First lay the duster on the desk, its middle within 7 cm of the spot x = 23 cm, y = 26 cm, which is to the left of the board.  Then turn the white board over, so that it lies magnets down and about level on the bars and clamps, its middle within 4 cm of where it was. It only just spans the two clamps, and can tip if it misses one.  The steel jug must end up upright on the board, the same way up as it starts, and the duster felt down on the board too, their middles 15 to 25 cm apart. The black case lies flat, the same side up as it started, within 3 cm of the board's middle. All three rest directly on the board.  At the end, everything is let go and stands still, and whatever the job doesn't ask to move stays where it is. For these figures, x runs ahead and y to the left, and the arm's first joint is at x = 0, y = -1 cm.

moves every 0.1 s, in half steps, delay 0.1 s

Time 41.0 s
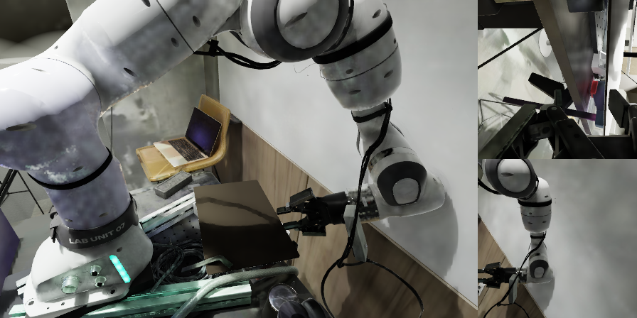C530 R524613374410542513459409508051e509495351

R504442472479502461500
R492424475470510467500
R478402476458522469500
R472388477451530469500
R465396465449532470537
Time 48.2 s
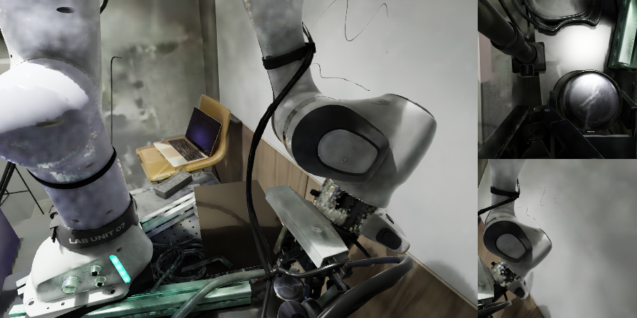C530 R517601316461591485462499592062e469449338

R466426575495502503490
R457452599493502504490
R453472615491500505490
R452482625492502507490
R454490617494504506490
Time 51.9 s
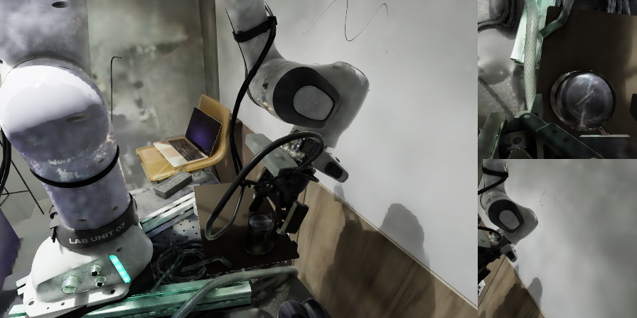C530 R507595350456588484463498593089e460445343

R453428534498488497500
R431452549498484497500
R404480570496476498500
R389496586496472498500
R380504599498470497500
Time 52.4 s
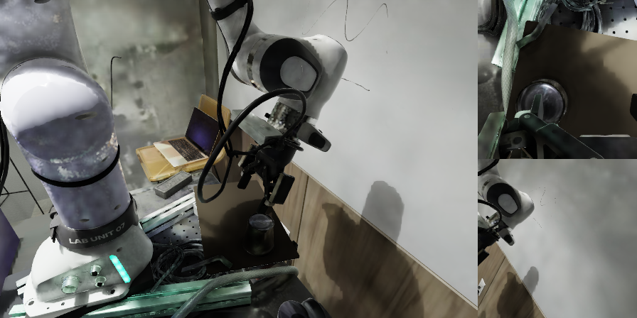C530 R499587361458589481455498589089e450442339

R381510608501472495500
R382512609501472495500
R386512609503472493500
R389512610501472495500
R390516609501472495500
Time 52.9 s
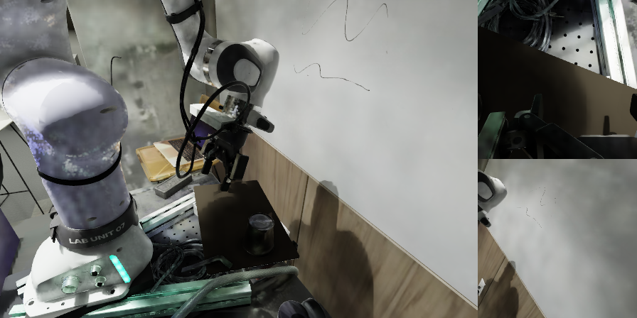C530 R476591383464589473438499578089e445442345

R393520609501472495500
R397522612500472496500
R407524608498474497500
R414528606499476498500
R431532594499480498500
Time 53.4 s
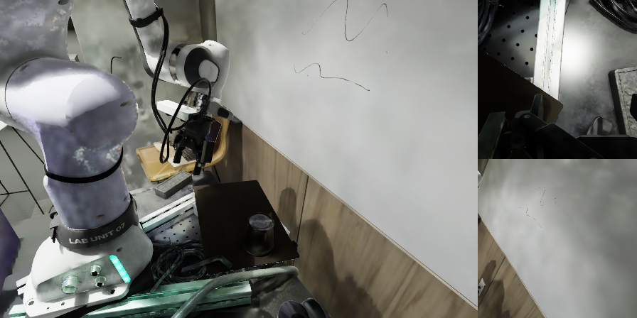C530 R455595404472591468424499565089e443443354

R440534583499482498500
R454532567499486498500
R463528558499490498500
R477520542499492498500
R486512532499494498500
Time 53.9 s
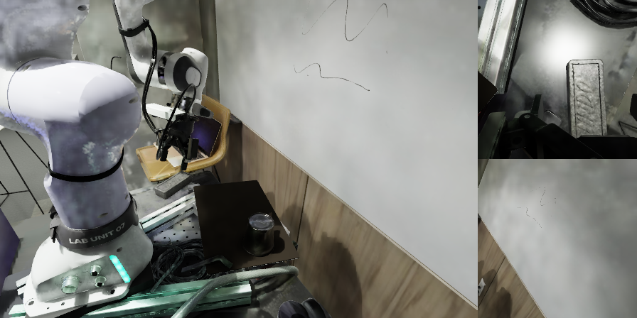C530 R442601417476591466417499556089e443447367

R498504520
R506498513
R510494505
R511492503
R510492501
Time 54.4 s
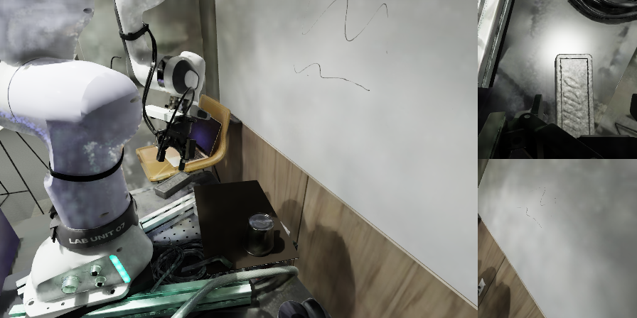C530 R440603420476590465416499555089e444449371

R510492501
R510492501
R510492501
R511492498
R508494498
R507494496
R504494495
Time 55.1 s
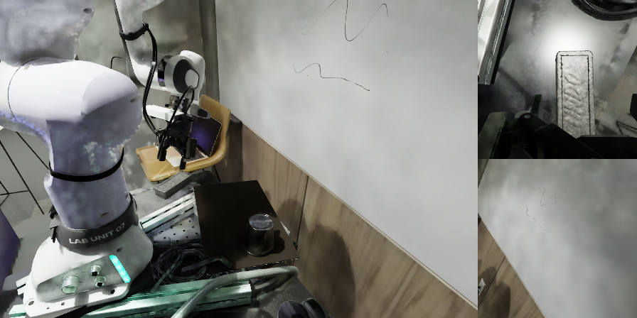C530 R441603421477591465416500555089e444449371

R504494495
R504494495
R504494495
R504494495
R502494496
R502494496
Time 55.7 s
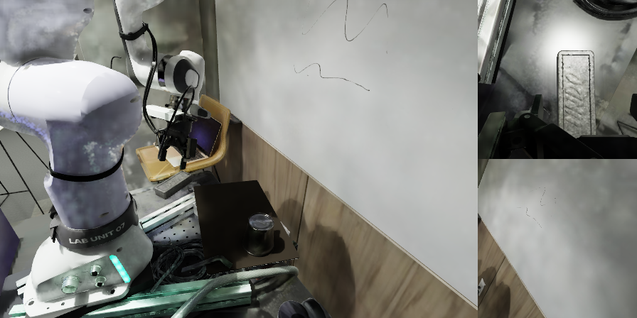C530 R441603421477591465416500554089e444449371

R502496496
R502498496
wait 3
R500512496
R500524496
R499548494
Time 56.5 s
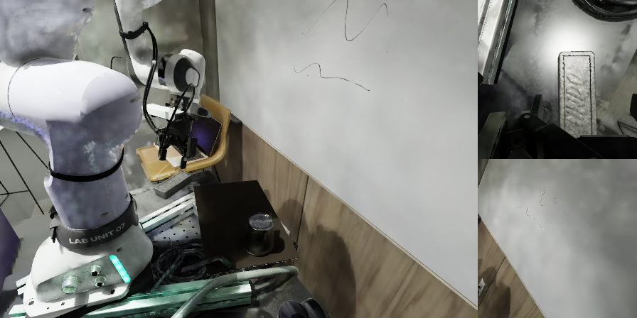C530 R441602421477591464416500554089e444450371

R499570494
R500580496
R498582497
R500576500
R500568504
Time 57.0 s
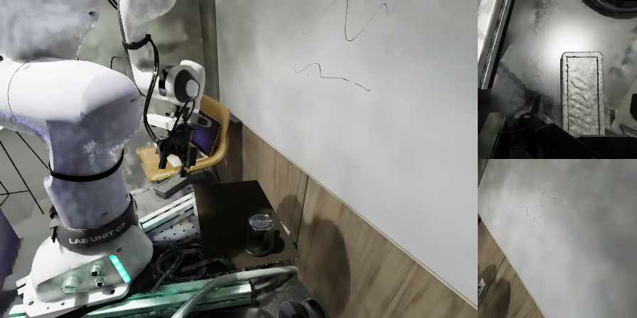C530 R441610419477590464416501554089e446452376

R502558508
R502550511
R503540512
R503530512
R503524512
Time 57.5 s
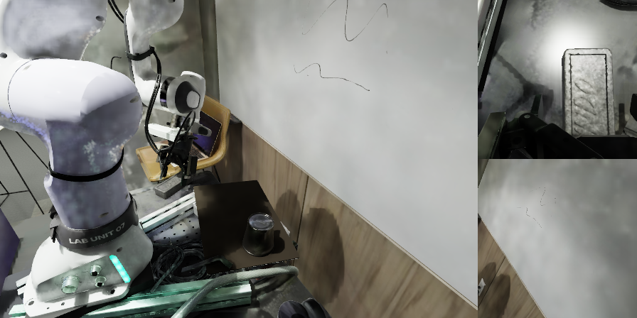C530 R441617418477590464416501554089e448456381

R503520512
R503520512
R502520511
R501518509
R501516506
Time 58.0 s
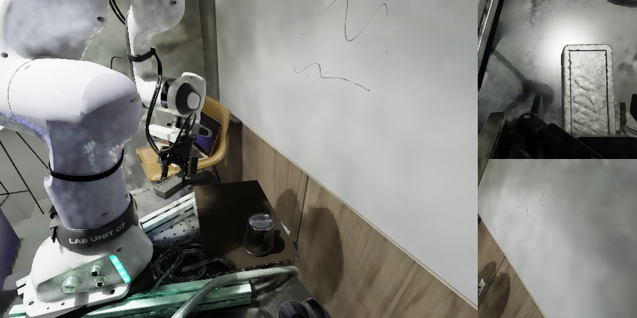C530 R441618418477590464416500555089e449457382

R501514506
R501514506
R501512506
R501512506
R501512506
R501512506
R500512504
R500512504
R499510503
R499508503
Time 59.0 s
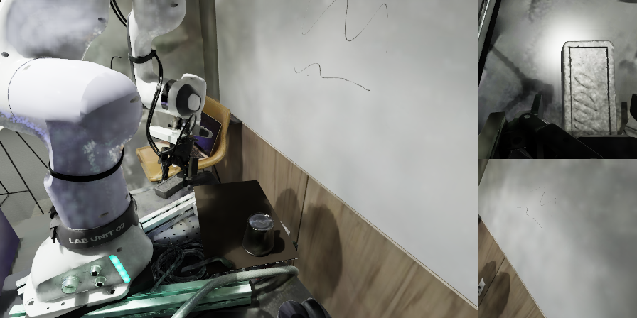C530 R441619419477591465416500555089e449457382

R499504503
R499504503
R499504503
R498504501
R498504501
R498504501
R498504501
R498504501500498500460
R498502501500498500460
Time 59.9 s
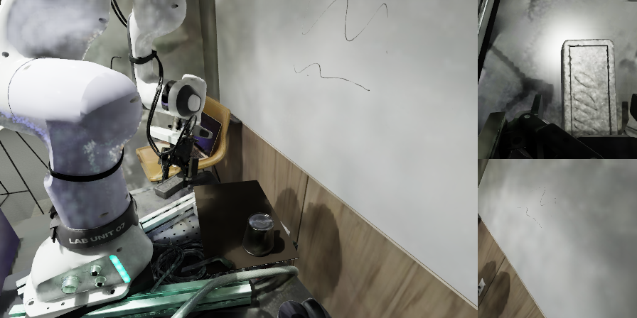C530 R441619419477591465416500555087e449458383

R498502501500500500460
R499502503500500500460
R499502503500500500460
R499500503500500500460
R498490501500500500460
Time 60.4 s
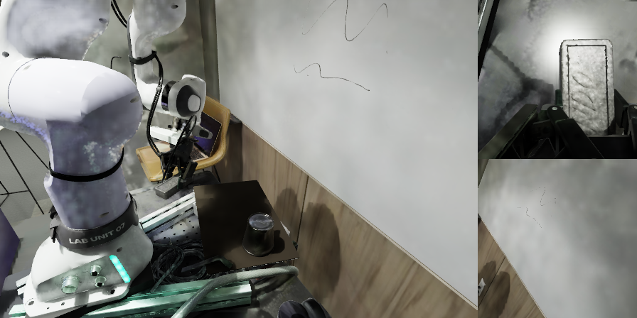C530 R441619419477591464416500555050e449458383

R498478501500500500460
R498448501500500500460
R498418501
R500388496
R500370493
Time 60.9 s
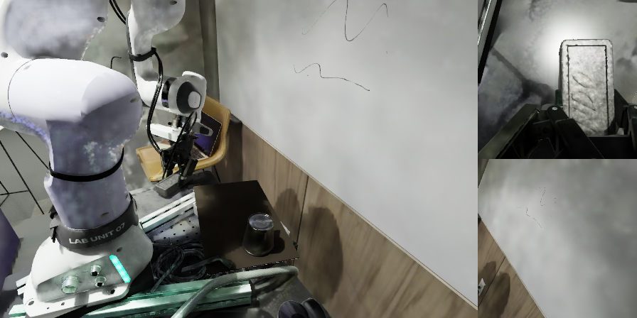C530 R442616420478591464416500554050e448456380

R511378479501510502490
R521394466499518503490
R546426444498532504490
R568452431499542505490
R590470417497554507490
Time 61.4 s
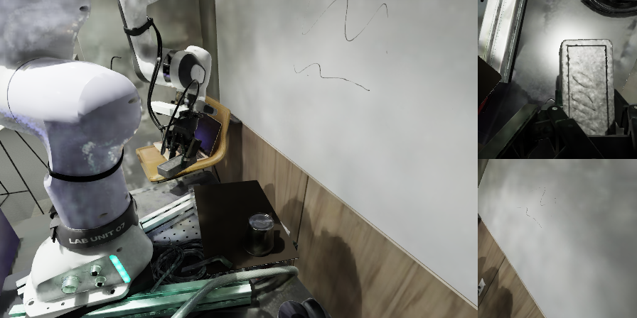C530 R449599418475591466422501562050e446447366

R604480409498562508490
R604482409498564508490
R600482414501562509490
R585482425502556508490
R574480436502550508490
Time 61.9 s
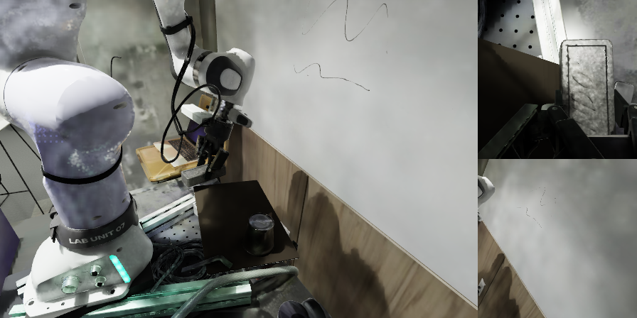C530 R473599402463590476451503587050e451446359

R558486449502544508490
R547490458502538508490
R529504471504530507490
R517516482504522507490
R503522493504514507490
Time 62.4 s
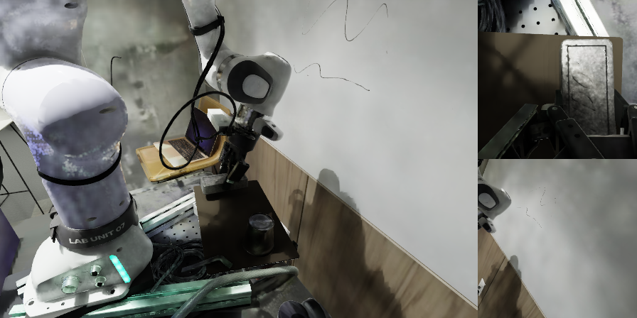C530 R484599394458590484470503595050e455446355

R497528502504508507490
R494526506505504504490
R495524508505502504490
R496522509505502504490
R497518511505502504490
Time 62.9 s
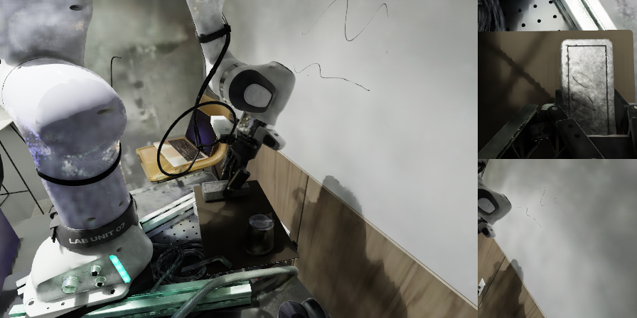C530 R485604392457589485474504596050e458448358

R497514511507502503490
R496508512507502503490
R496504512507502503490
R496504512507502503490
R496504512507502503490
R496504512507502503490
R496504512507502503490
R496504512507502503490
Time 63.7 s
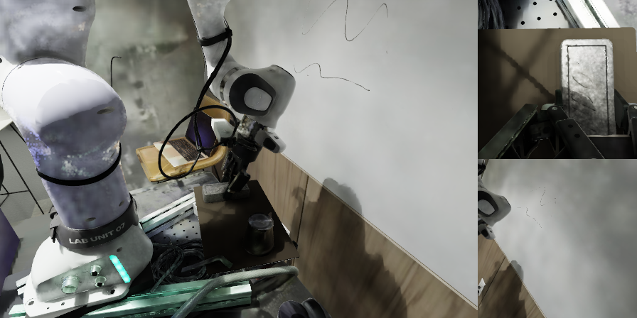C530 R485605392457589485474503597050e459448359

R496504509505500504490
R497504507
R498502504
R497502502
R496502500
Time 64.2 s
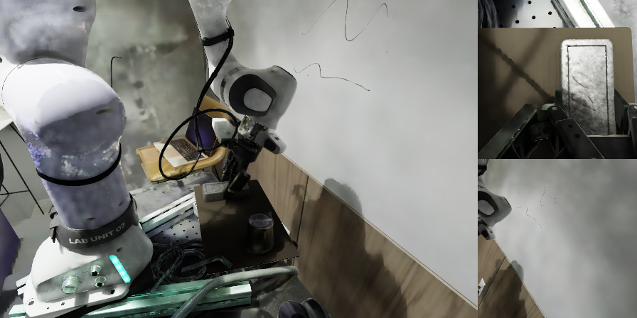C530 R485605393456589488474501597050e460448359

R496502500
R497502499501500502534
R499500498501500502534
R499500498501500502534
R499500498500500500525
R500488500500500500516
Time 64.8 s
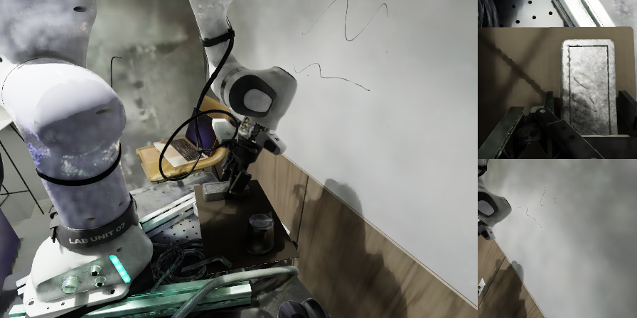C530 R485605393456589488474501597073e460448359

R498476501500500500507
R495452503500496500500
R490430503503490501500
R478422511506472499482
R470422516509456495482
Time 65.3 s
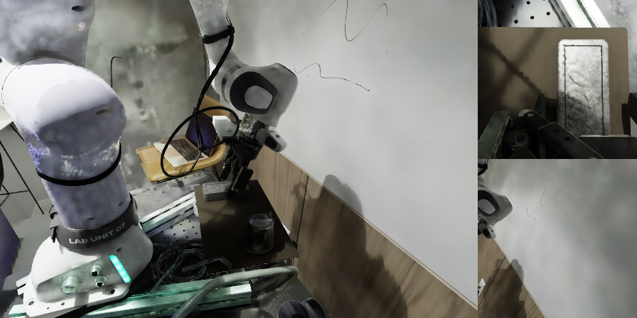C530 R485602394456589488472499596083e458448358

R457440522511440491486
R446458523514428489500
R439476523514422489500
R444486523516420488500
R448492522517420485500
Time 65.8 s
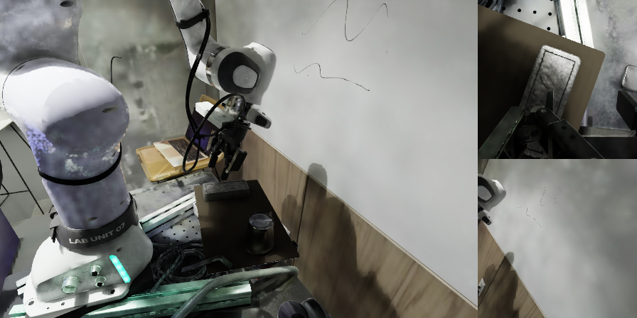C530 R478596402465592482439492579067e451445354

R453494524518420484500
R455494523518420484500
R456492524519418486500
R456494524519418486500
R457498526519420486500
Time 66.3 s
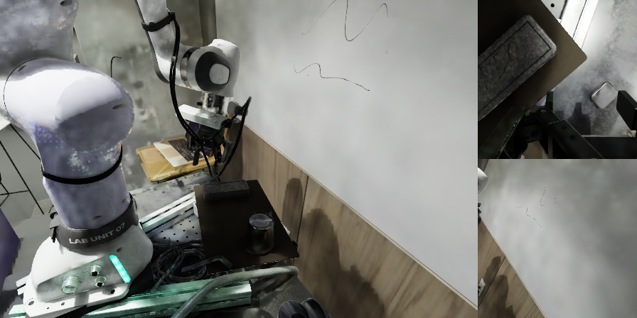C530 R468597411483597480406490534067e445444355

R458504523518424484500
R461508521517426485500
R465514516515434486500
R472518515514440489500
R477520512511452491500
